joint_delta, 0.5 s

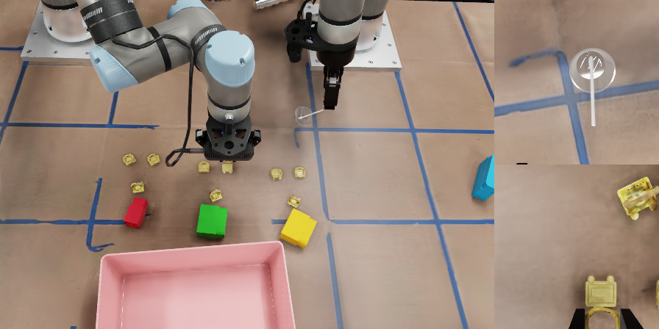R joints 121 -66 109 -134 -90 31, 412 29 36, 0 0 -100, 0 -100 0, 24. L joints -96 -73 -141 -55 99 95, 293 255 113, 3 15 -99, -98 18 0, 88. Camera 866 16 804, -49 6 -87, 2 100 6

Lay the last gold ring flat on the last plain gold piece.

R492525490485500492491
